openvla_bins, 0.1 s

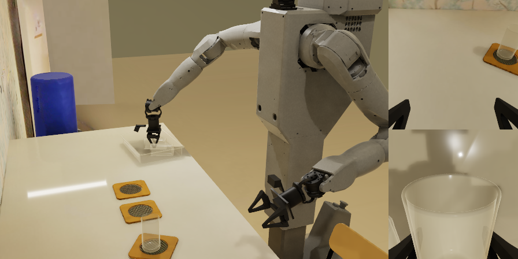R -211 76 2359, 2 94 34, 5 -34 94, 62. L 199 271 1371, -87 46 -16, -34 -32 88, 89. Base. Head -12 57. Camera 912, 0 -94 -34

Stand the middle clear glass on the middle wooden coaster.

128 127 127 128 128 128 142 128 128 128 128 128 128 253 128 128 128 128 128
